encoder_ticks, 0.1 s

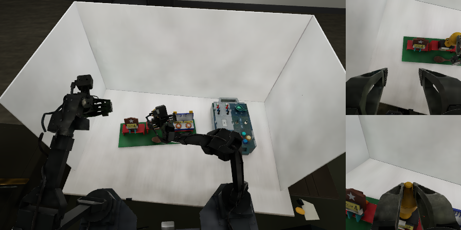R joints 46 21 25 51 -41 -36, 456 36 217, 93 25 -27, 26 -96 1, 14. L joints -11 -28 10 8 81 -16, 297 262 434, 45 5 -89, 9 -100 -1, 51. Camera -167 -8 1059, 57 -4 -82, -6 -100 1
2567,2284,2328,2630,1581,1639,14,1925,1734,2158,2133,2973,1865,51

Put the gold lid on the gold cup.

2569,2287,2326,2625,1579,1646,0,1925,1734,2158,2133,2973,1865,50
